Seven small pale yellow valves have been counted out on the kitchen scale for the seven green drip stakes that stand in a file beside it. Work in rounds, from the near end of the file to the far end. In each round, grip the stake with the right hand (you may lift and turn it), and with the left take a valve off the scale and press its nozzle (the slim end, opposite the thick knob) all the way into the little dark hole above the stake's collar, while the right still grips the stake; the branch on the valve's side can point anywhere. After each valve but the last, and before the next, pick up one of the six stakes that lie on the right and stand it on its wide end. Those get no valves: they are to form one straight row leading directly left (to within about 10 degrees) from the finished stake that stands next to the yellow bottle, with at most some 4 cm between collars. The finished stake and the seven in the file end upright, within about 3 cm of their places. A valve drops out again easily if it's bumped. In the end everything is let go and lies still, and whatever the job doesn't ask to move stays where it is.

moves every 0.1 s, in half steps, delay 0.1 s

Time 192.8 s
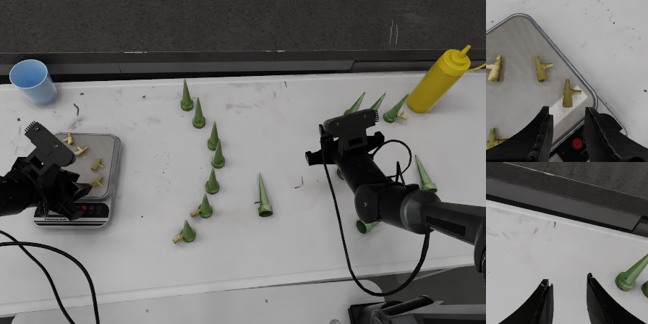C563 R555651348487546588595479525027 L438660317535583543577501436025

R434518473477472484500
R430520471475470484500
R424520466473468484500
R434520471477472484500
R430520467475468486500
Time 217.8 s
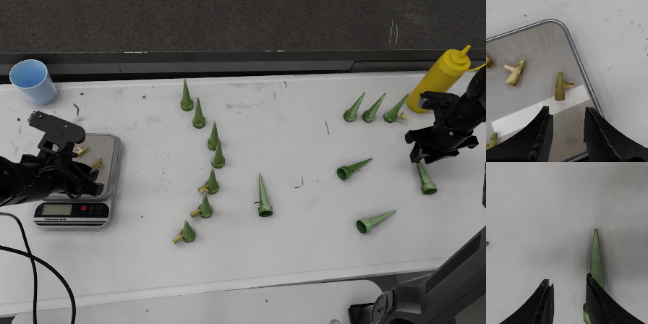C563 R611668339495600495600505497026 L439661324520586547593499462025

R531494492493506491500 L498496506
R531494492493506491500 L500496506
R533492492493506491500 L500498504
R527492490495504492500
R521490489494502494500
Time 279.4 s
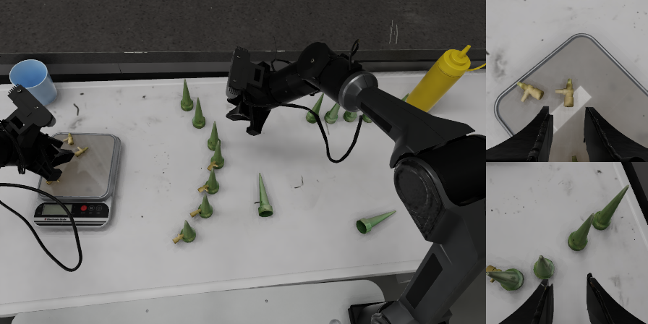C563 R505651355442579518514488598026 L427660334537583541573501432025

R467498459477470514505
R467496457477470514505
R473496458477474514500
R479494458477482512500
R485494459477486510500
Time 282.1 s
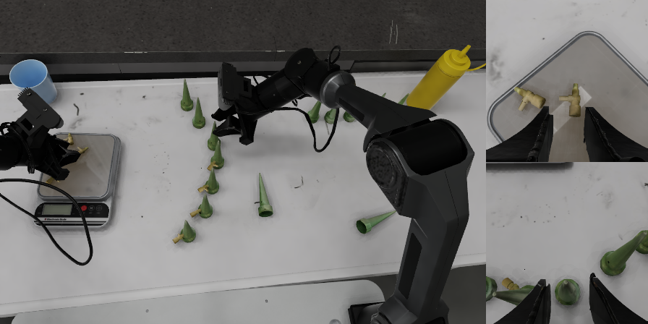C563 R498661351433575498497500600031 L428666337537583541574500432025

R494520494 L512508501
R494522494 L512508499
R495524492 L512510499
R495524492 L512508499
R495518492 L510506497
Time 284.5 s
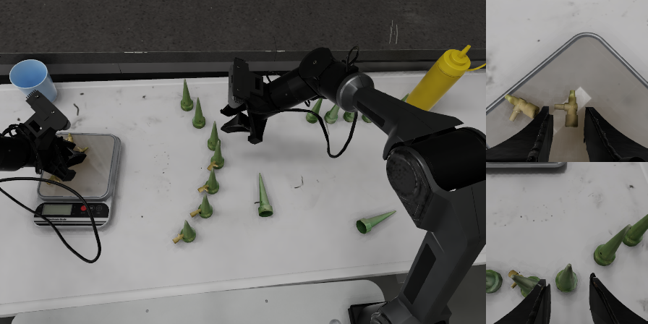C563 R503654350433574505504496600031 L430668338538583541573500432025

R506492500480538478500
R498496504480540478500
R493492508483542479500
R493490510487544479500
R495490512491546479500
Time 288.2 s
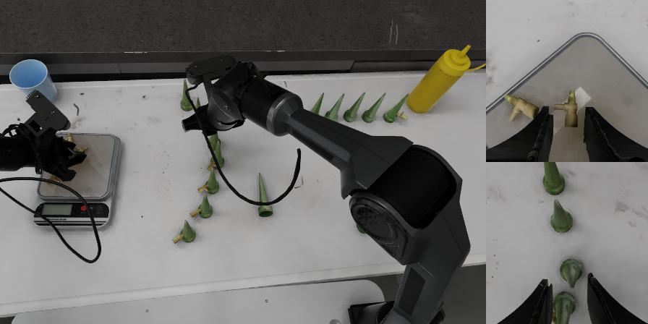C563 R498656350485592536593501538028 L430668338538583541573500432025

R502536500
R504534500
R504528498
R506526496
R504528496
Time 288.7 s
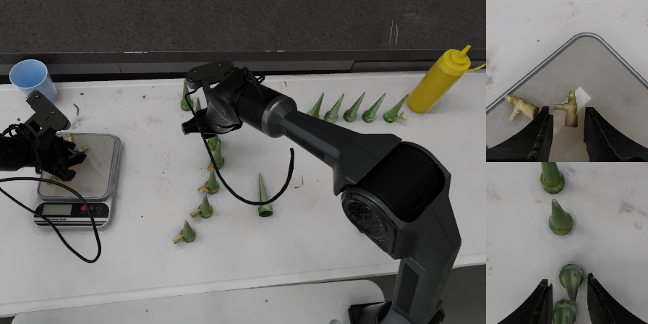C563 R497660351485592536593500538028 L430668338538583541573500432025

R504530496
R506526496
R506520494
R506514494
R506512494
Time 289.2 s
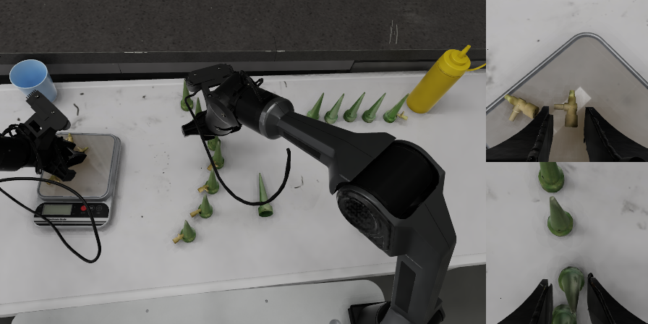C563 R497663351485592536593500538028 L430668338538583541573500432025

R506512494
R506512494
R506510494
R504506496
R502502498
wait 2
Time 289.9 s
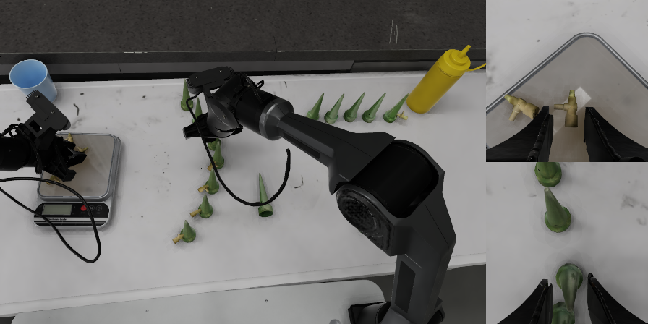C563 R498664351486593535593500538028 L430668338538583541573500432025

R500500498498500500473 L500500500500502500475
R500500498498500500473 L500500500500502500475
R500500498500500500486 L500500500500502500488
R500500498500500500491 L498500500500500502493
R500500498500500500491 L498500500500500502493
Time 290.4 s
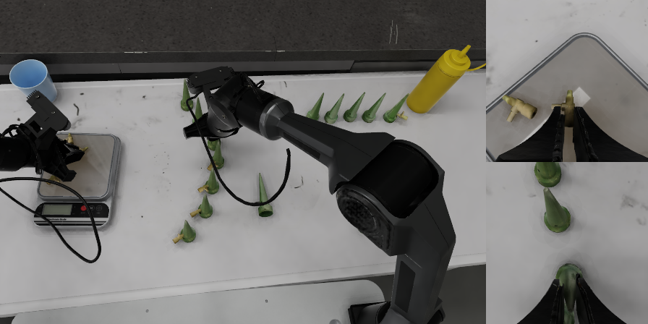C563 R498664351486593535593500537010 L430668337538583541573500431007

R500500498500500500491 L498500502500500500493
R500496498 L498498502
R500492498 L498496502
R498480498500496500491 L498492500
R496470498500492500491 L498486502
R486466495500478502491 L500478502
R476462496502468506491 L502472502
R466464498505458510491 L510466505500502498493
R462466497507454513491 L518462507498504496493
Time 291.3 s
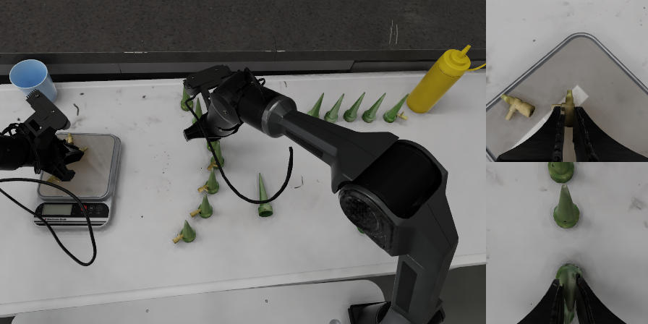C563 R497662349482593531588500548010 L430667337539583539572499431007

R458468499511452515491 L529466510495508492493
R458470499515450517491 L535468509495512492493
R458472497517450515491 L543474509493514489493
R458472497519452515491 L549482510489516489493
R456472497521454516491 L553488510487516489493
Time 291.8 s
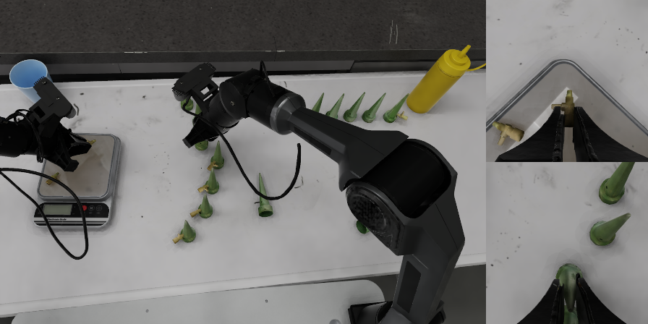C563 R491660348466590527566502575010 L437661338546583533567492426007

R456470497523456516491 L554488508485516489493
R456470497525456516491 L554488508485516489493
R456468499525458516491 L551490510487516489493
R456468499527460516491 L551494510489516491493
R458468499529462514491 L549498512490514493493
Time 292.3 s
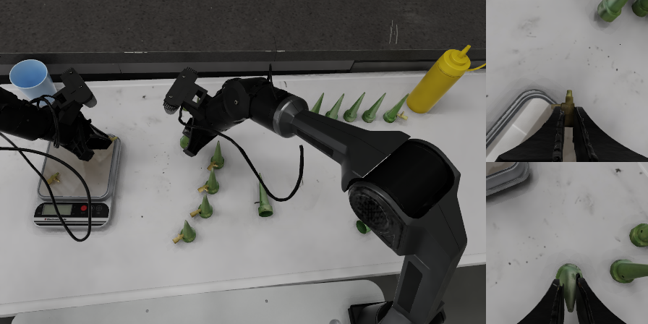C563 R484659347452584524538495592010 L447660340554582518557480420007

R458474497531462512491 L545502511492512495493
R456476497533462512491 L541506513494512496493
R452480495533462510491 L535506513496510498493
R452486493531466510491 L529506510498508498493
R460490493522476508491 L522500508
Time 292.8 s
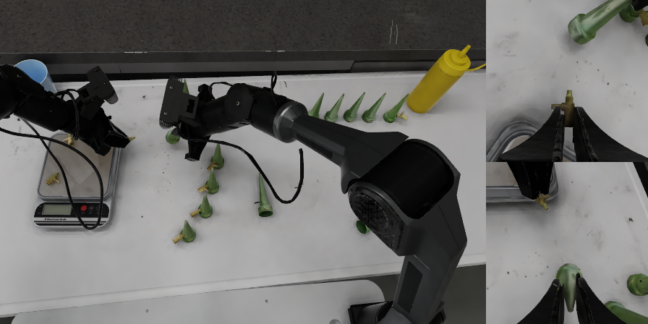C563 R478657346441577526511476596010 L454664343557582508549474417007

R466496494518482505491 L518496505
R470498494514486505491 L514492507
R471498492516484505491 L514490507502502496493
R473498492514486505491 L512490507
R473498492512486505491 L510490505
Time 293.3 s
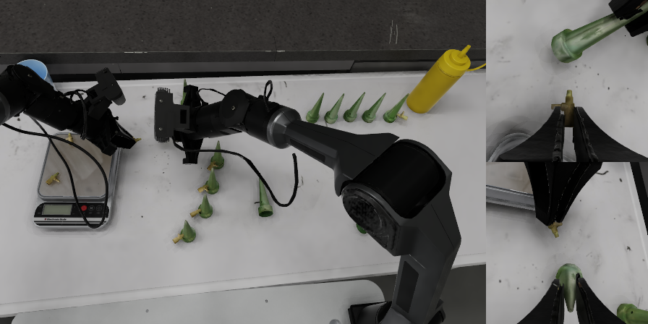C563 R473658346437573527497463593010 L456666343557582506547474416007

R473498492512488505491 L510488505
R476496492508492505491 L510486505
R480494493504496506491 L510484505
R484492493498500506491 L508484503
R488490493496500506491 L508484503
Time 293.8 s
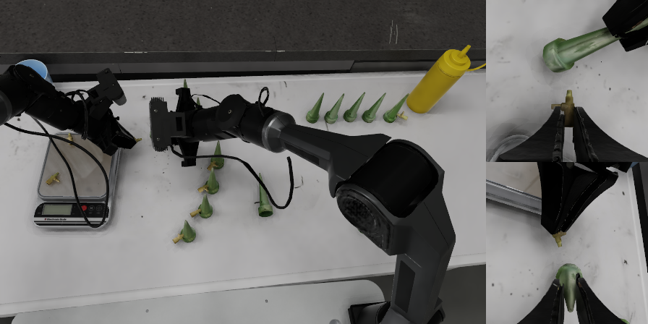C563 R471659345435571528489455589010 L456666344557582506547473416007

R488490493496502506491 L508486503
R488490493496500506491 L506486502
R488492493496500506491 L504488502
R490492495496500506491 L502490502
R492492495 L502494502
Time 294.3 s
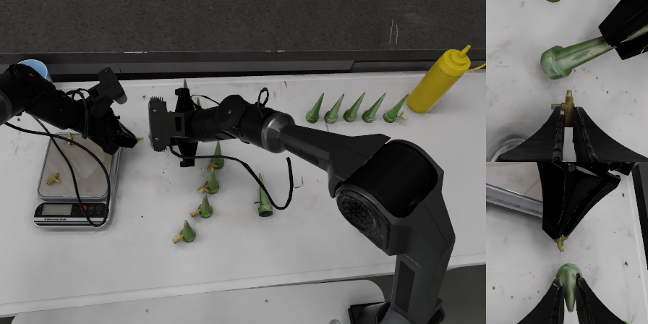C563 R471659345434570528491456589010 L457665344558581506547473416007

R494494496
R496496498
R498496500
R498496502
hold
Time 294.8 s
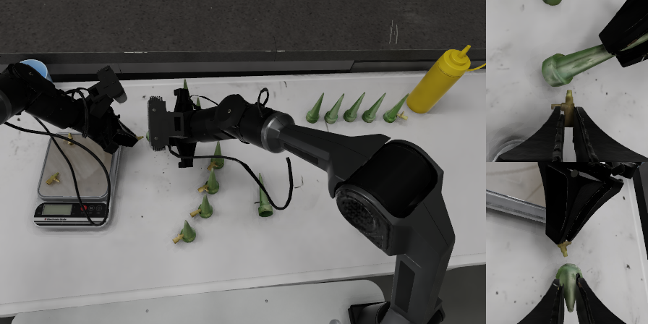C563 R470659344433570527491457590010 L457664344558581507547474416007

hold
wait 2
R506500500498504500491
R512498503496506500491
R528492506486516501491
R541486509476524500491
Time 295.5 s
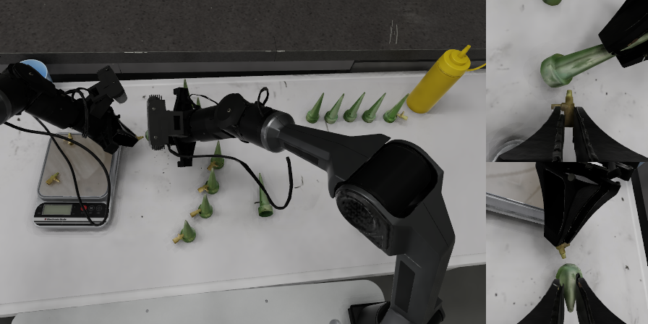C563 R470658345433570527492458590010 L457664344558581507547474416007

R555480512470534500491
R563478515468538500491
R563480517470542498491
R563486519470542498491
R561492518472544496491
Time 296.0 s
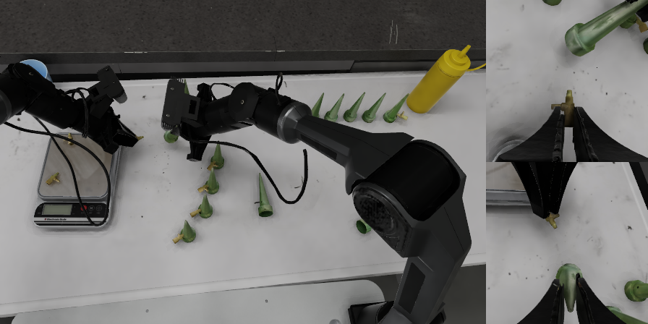C563 R479656346440576525513478597010 L457664344558581507547474416007

R559492520474544494491
R559492522476546492491
R559492522478546492491
R559496522480548493491
R558498524483548491491
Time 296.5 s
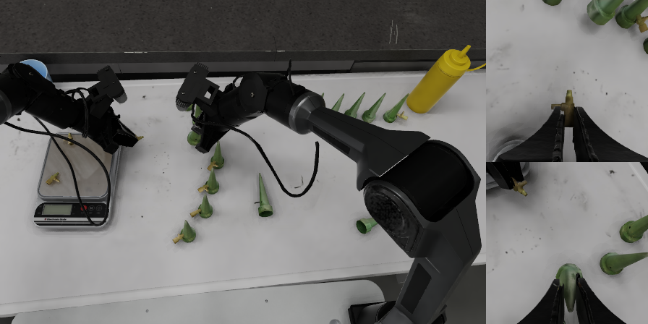C563 R490656347453585524540496591010 L457664344558581507547474416007

R556504524487548489491
R556508524487548487491
R552514524491546487491
R548516524493542487491
R539518521497532490491
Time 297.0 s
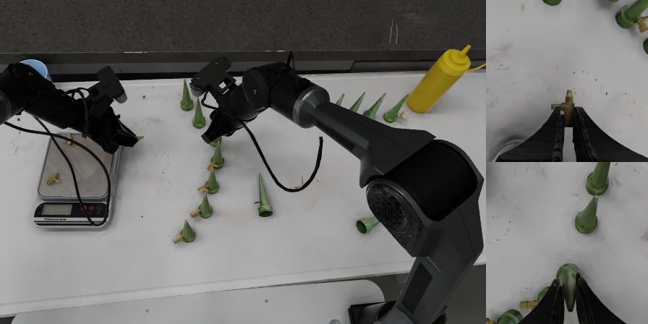C563 R500657349468591526567503574010 L457664344558581507547474416007

R529522518501522492491
R521524518502516494491
R517526515504512496491
R515528515504512496491
R515528513504510496491
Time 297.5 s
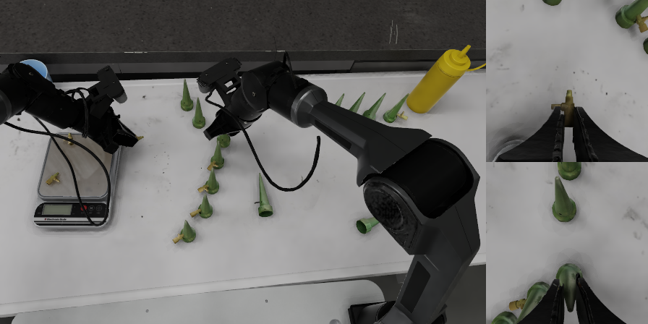C563 R503660351474593527577503564010 L457664344558581507547474416007

R513530513504508496491
R511528511504504496491
R509522511506502496491
R509518511506500496491
R509514511506500496491
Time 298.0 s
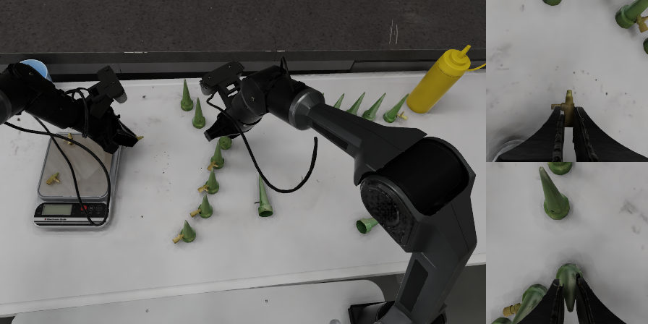C563 R504662351476593528580503560010 L457664344558581507547474416007

R507512511506500496491
R507512511506500496491
R507512511506500496491
R506512506
R504508504
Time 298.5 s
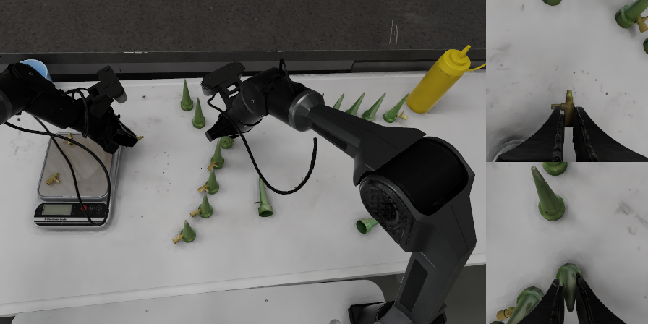C563 R505663352477593529580501560010 L457664344558581507547474416007

R502504502
hold
hold
hold
R500500500500500500529
R500500500500498500529
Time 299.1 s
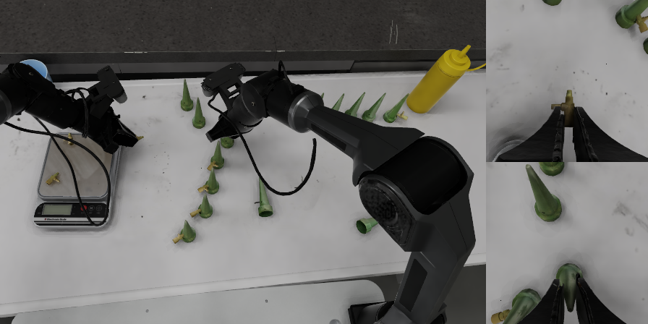C563 R505664352477593530580500560013 L457664344558581507547474416007

R500500500500500500522
R500500500500500500505
hold
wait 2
R496498500500492502500
R494498498502484502500
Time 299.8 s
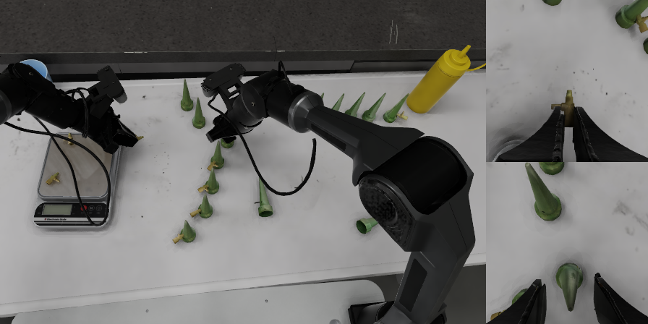C563 R505664352478593530580500560038 L457664344558581507547474416007

R492498497504470504506
R494498498506460506506
R498494498506456506506
R498492498506456506500
R498490498505458508500
